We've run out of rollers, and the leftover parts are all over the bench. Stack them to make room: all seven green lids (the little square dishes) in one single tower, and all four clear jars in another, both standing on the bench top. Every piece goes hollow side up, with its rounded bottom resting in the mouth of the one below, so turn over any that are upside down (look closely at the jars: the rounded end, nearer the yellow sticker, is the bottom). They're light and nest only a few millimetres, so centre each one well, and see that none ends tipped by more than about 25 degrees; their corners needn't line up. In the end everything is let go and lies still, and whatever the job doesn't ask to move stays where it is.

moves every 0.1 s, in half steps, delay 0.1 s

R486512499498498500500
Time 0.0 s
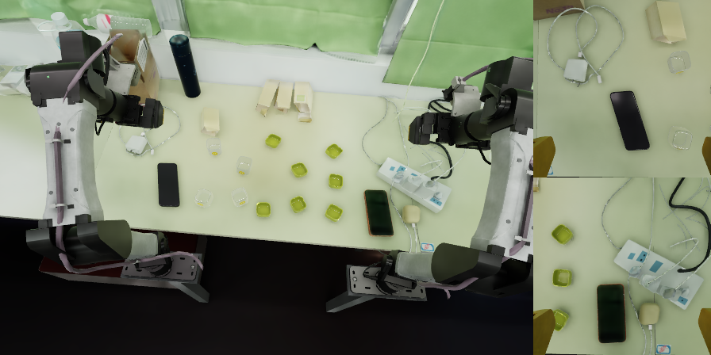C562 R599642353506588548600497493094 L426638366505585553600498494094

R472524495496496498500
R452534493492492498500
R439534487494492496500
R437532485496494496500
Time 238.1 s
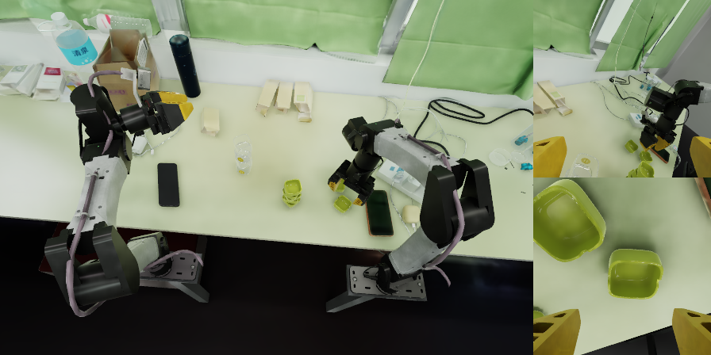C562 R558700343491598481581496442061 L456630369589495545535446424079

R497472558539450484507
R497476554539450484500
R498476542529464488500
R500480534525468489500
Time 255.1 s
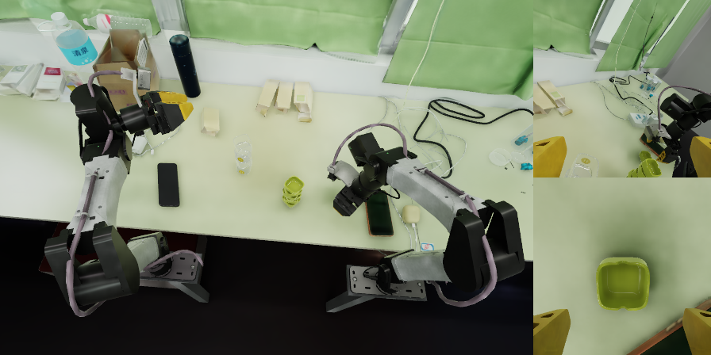C562 R564702340491599512569497573074 L456630369589495545535446424079

hold
hold
R496518502
R492534502500502500500
R492538500
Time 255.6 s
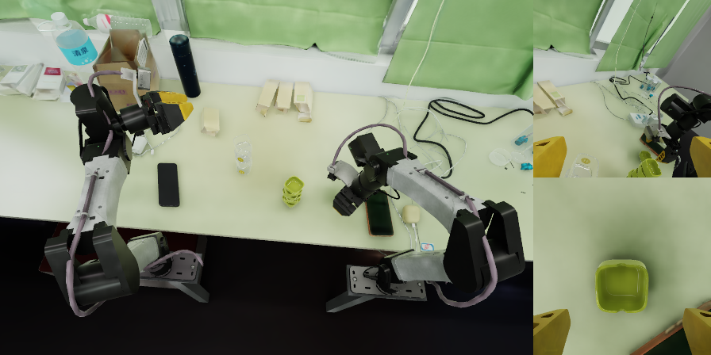C562 R564703341491599514569497573074 L456630369589495545535446424079

R494540496494504498500
R492538498494504498500
R492536496494504498500
R492532494494502498500
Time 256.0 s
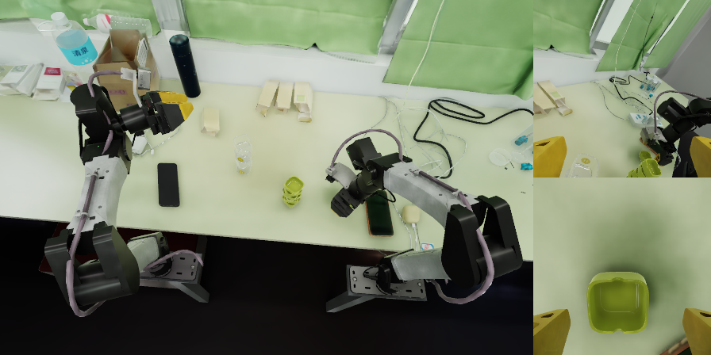C562 R564708342490598515569496572074 L456630369589495545535446424079

R492528494494502498500
R492528496494502498500
R492528496494502498500
R494526494494502498500
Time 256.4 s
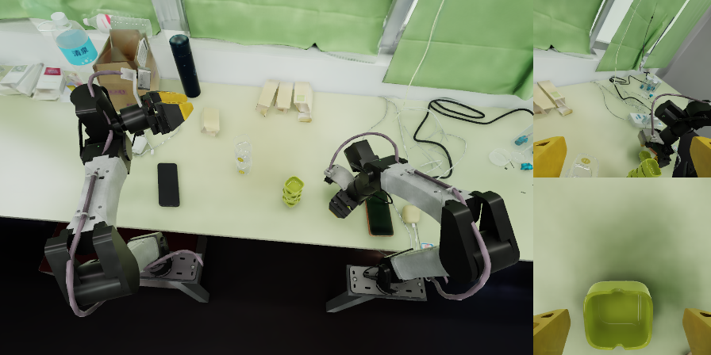C562 R563711342490598515570496572074 L456630369589495545535446424079

R494520492494502498500
R494516494
R494514494
R494514494
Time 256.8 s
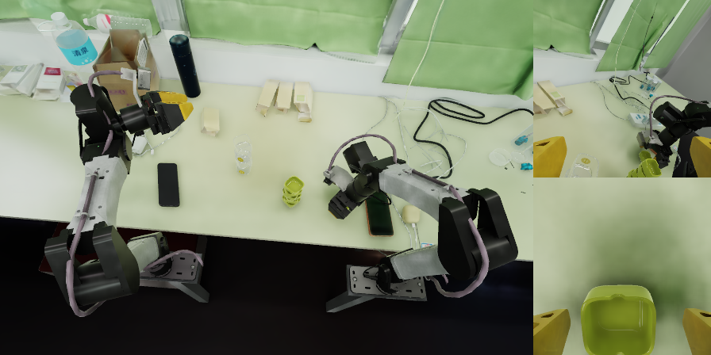C562 R563712342490598514570497571074 L456630369589495545535446424079

R494512494
R494512494
R496508496
R498504498
hold
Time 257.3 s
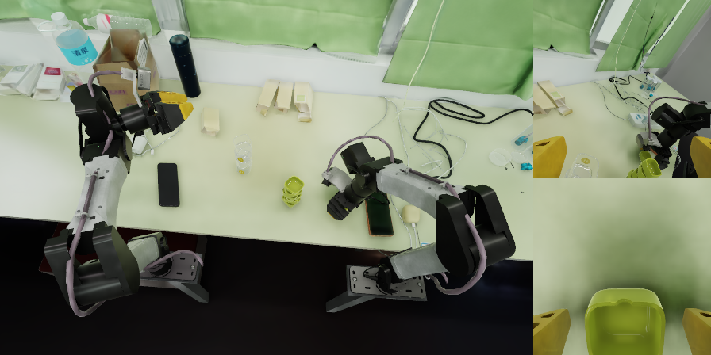C562 R562714341491599512570498571074 L456630369589495545535446424079

hold
hold
R500500502502498498462
R500500502502498498462
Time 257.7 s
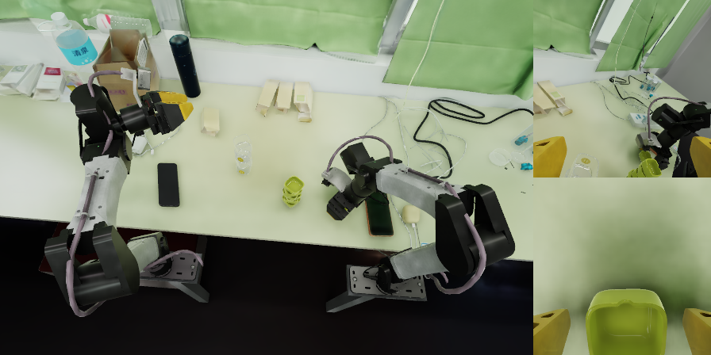C562 R562714341491599512570498571064 L456630369589495545535446424079

R502500500500498498482
R504500500500500498493
R504500502500500498493
R504500502500500498493
R504484502
R502468502
R498440506502492500490
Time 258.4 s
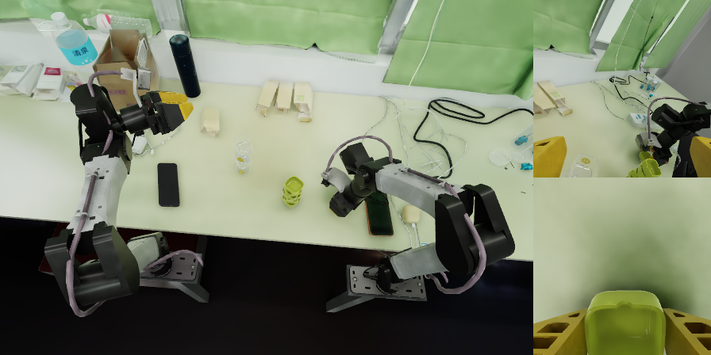C562 R562714340492599511570498571043 L456630369589495545535446424079

R491412517508484504490
R470380530514470507490
R454362530517458509490
R431362528517450511490
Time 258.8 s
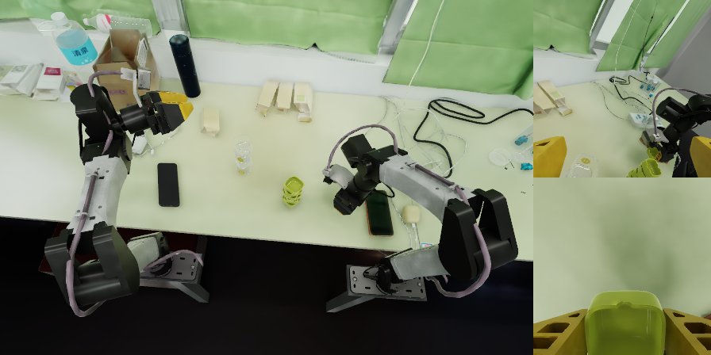C562 R562703339494600505565500576043 L456630369589495545535446424079

R417366522515446511490
R403378519511446511490
R395394516507448510490
R398420511504454508490
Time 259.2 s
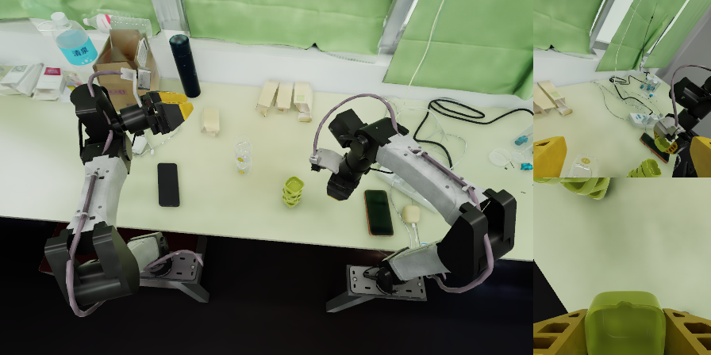C562 R551683342491599507542497591043 L456630369589495545535446424079

R404434509505458510490
R416444506502464508490
R440458505500474508490
R446470503502478508490
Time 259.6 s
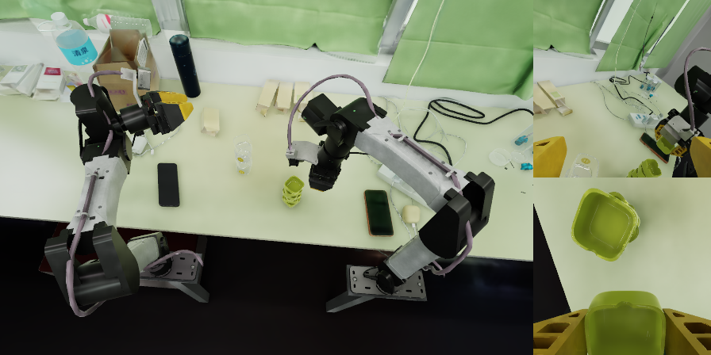C562 R537674344489599505522497597043 L456630369589495545535446424079

R450478503500480508490
R448480501500480508490
R454482500500482508490
R460480498500484506490
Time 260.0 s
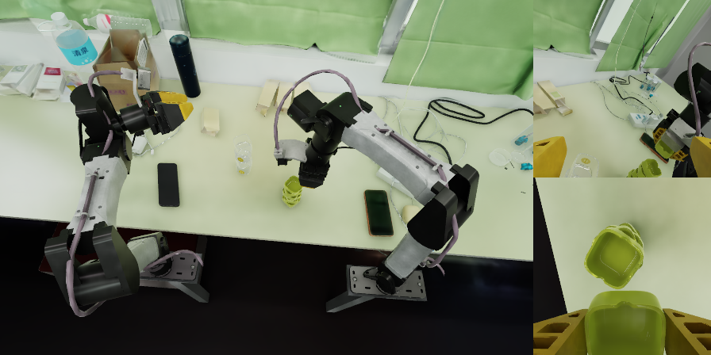C562 R530673345488599505513497599043 L456630369589495545535446424079

R466480498500488506490
R474488499500490508490
R482496499500492508490
R486500497498492506490
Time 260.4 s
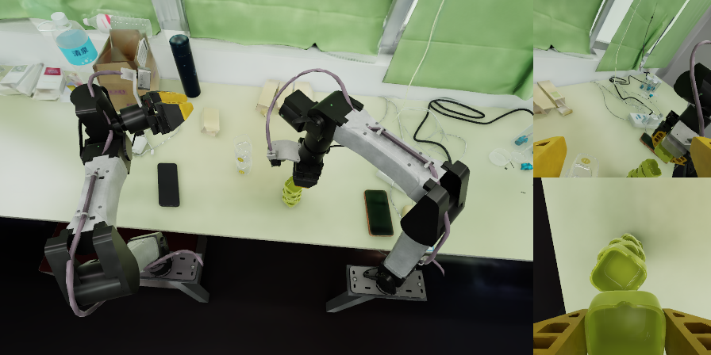C562 R527673345488599504509497600043 L456630369589495545535446424079

R486506497498492506490
R488508495498492504490
R490508493496492504490
R492506492496494502490
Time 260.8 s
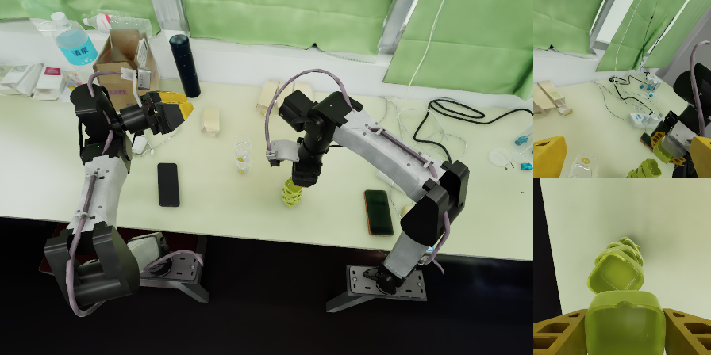C562 R526673346486599505507496600043 L456630369589495545535446424079

R492504492496494504490
R492504492496496504490
R494502492496496504490
R494500494
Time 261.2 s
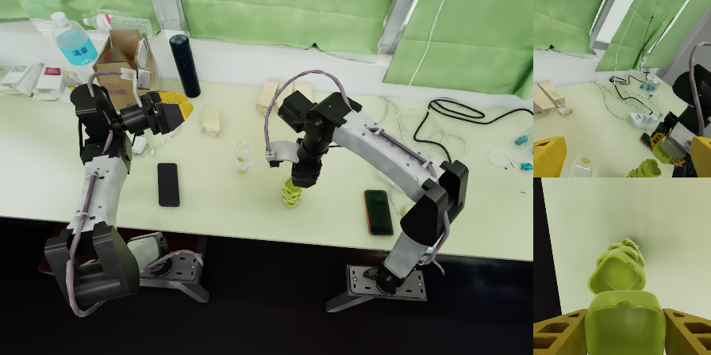C562 R526674346486599504506497600043 L456630369589495545535446424079

R496500496
hold
hold
hold
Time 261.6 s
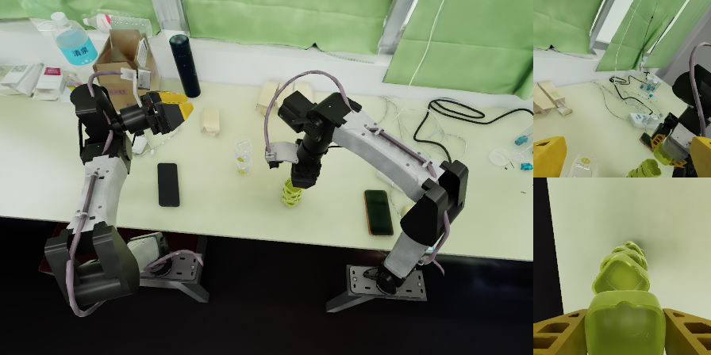C562 R525674345485599503505498600043 L456630369589495545535446424079

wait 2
R496512498
R494520498
R496520496
R498516496
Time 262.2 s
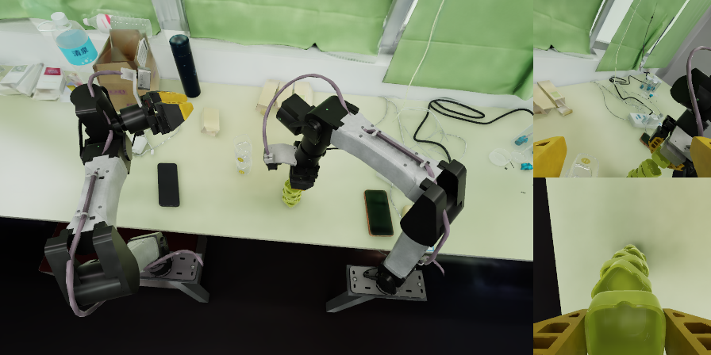C562 R524676345484599503504498600043 L456630369589495545535446424079

R496514498
R498516498
R498512498
R502514500
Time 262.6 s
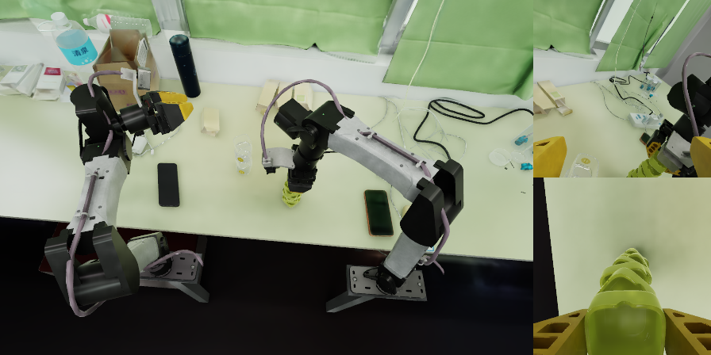C562 R523679344484599502503498600043 L456630369589495545535446424079

R502514500
R502508500
hold
hold
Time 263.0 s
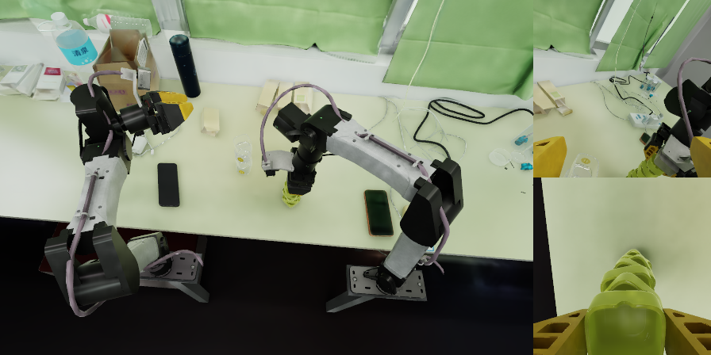C562 R523681344484599502503498600043 L456630369589495545535446424079

hold
R502498502
hold
hold
hold
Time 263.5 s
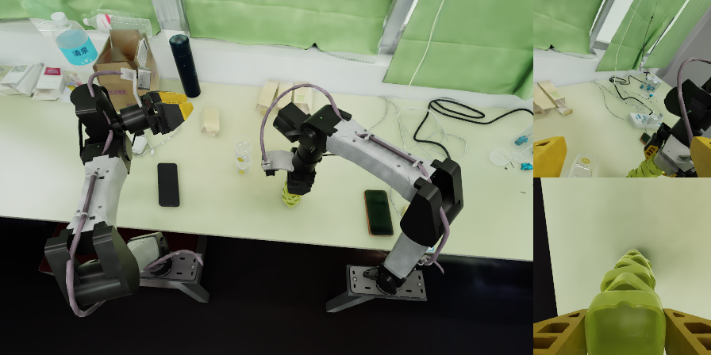C562 R523681344484599502504499600043 L456630369589495545535446424079

hold
hold
hold
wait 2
R502498502502500498535
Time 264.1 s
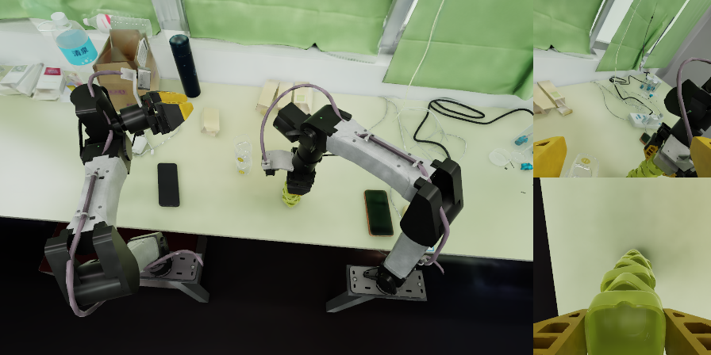C562 R523681344484599502505499600043 L456630369589495545535446424079

R502498502502500498535
R502498500502500500521
hold
hold
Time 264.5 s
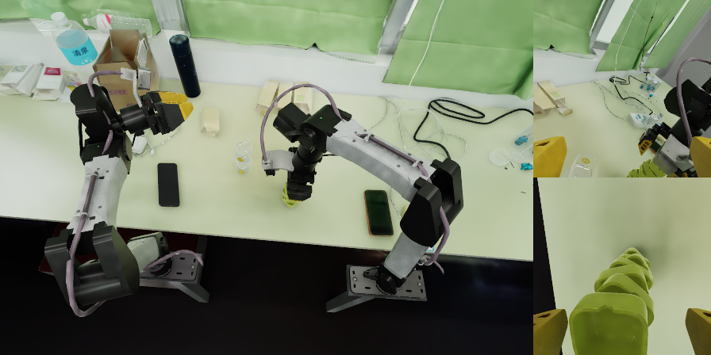C562 R524682344485599503505498600077 L456630369589495545535446424079

R498494500
R498480500
R498466500
R496442502
R492424508504500504500
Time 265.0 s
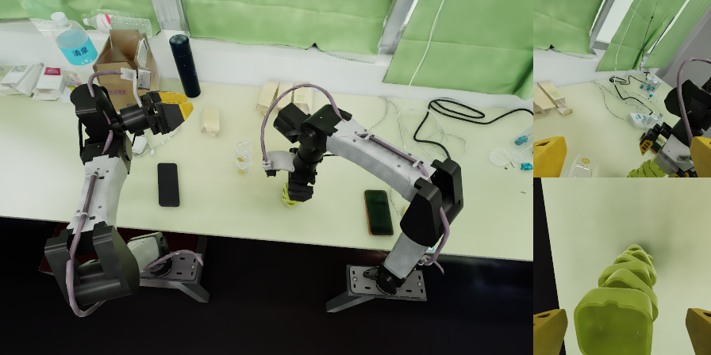C562 R524680343487599501505499600077 L456630369589495545535446424079

R503426510504500506500
R518440509
R546470506
R566484507
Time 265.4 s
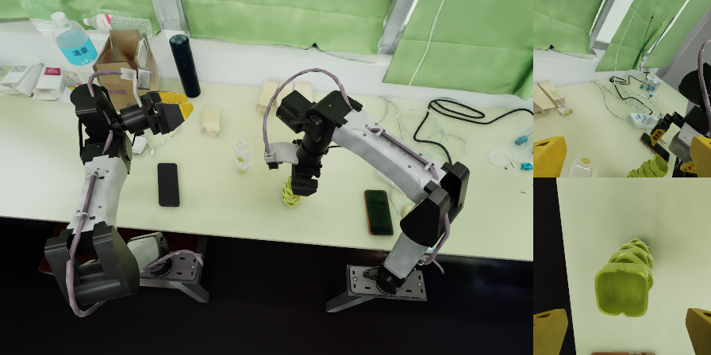C562 R526671343486599502505499600077 L456630369589495545535446424079

R578494502
R578506496500494502500
R568514498500492502500
R558516497500492504500
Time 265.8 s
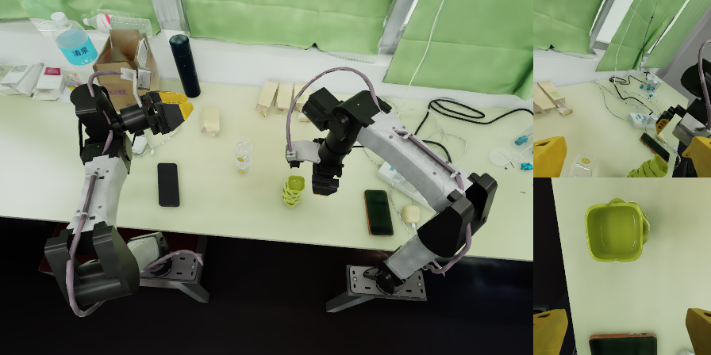C562 R539670343486599503508498600077 L456630369589495545535446424079

R548512497500492504500
R534506496498492504500
R526504499498492504500
R522504499498494504500
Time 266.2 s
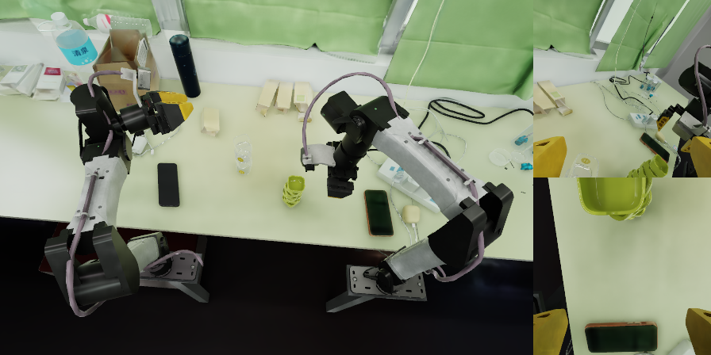C562 R547672342487599504507497600077 L456630369589495545535446424079

R522504499498494504500
R520504499498496504500
R518504499498496504500
R516504499498496504500
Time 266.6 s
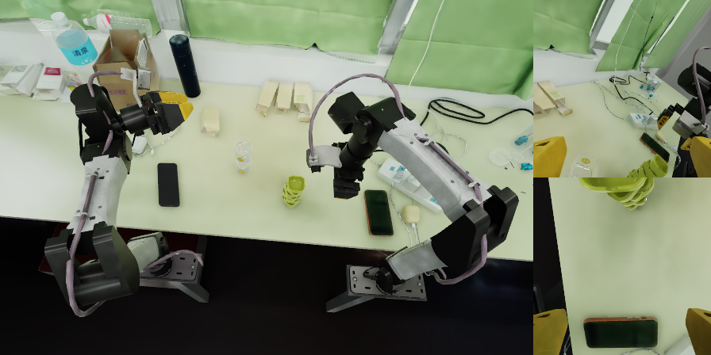C562 R550673342487599503506498600077 L456630369589495545535446424079

R516502499500496506500
R512502499500496506500
R506500500498496504500
hold
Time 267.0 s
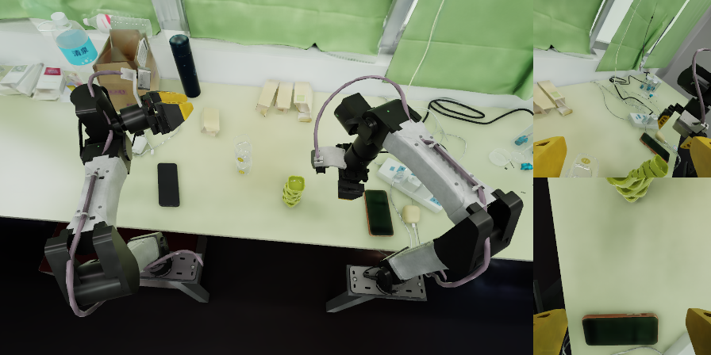C562 R553673342486599503505497600077 L456630369589495545535446424079

hold
hold
hold
hold
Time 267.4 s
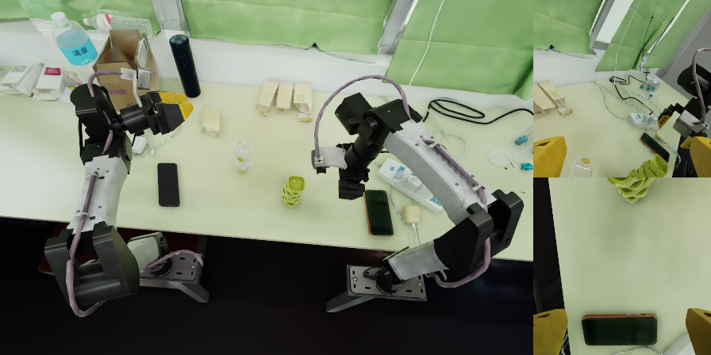C562 R553673342486599503505497600077 L456630369589495545535446424079

hold
hold
hold
hold
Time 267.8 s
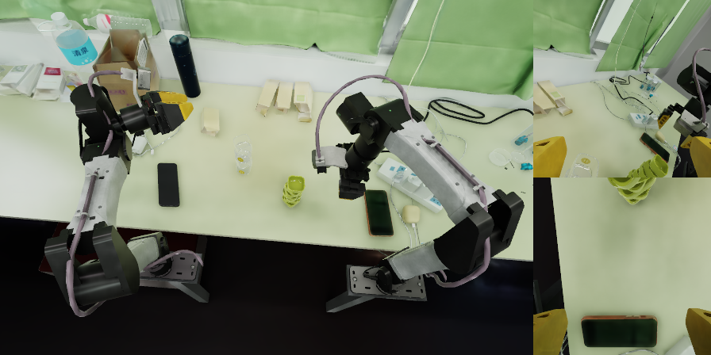C562 R553673342484599503504498600077 L456630369589495545535446424079

hold
hold
hold
hold
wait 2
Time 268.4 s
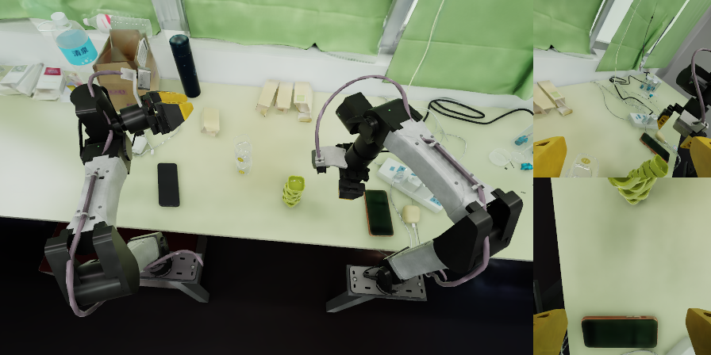C562 R553673342484599502504499600077 L456630369589495545535446424079

hold
hold
hold
hold
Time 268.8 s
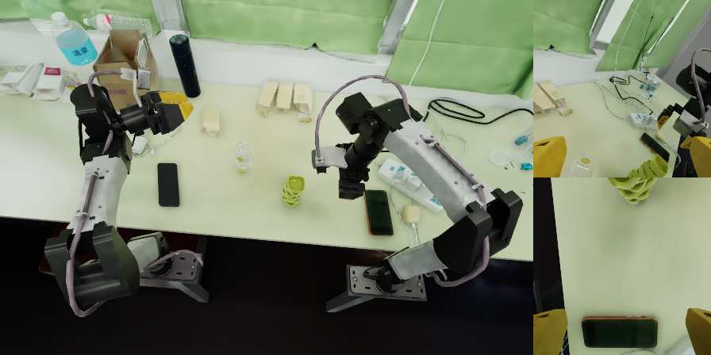C562 R553673342484599502504499600077 L456630369589495545535446424079

hold
hold
hold
hold
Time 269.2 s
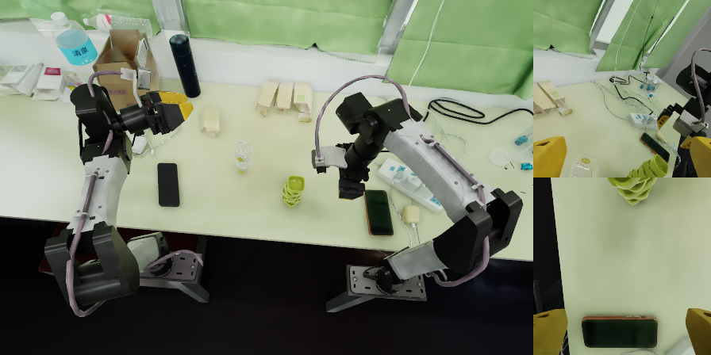C562 R553673342484599502504498600077 L456630369589495545535446424079

hold
hold
hold
hold
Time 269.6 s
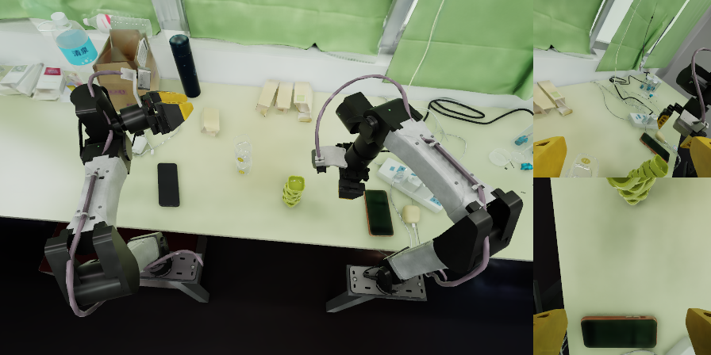C562 R553673342484599502504498600077 L456630369589495545535446424079

done
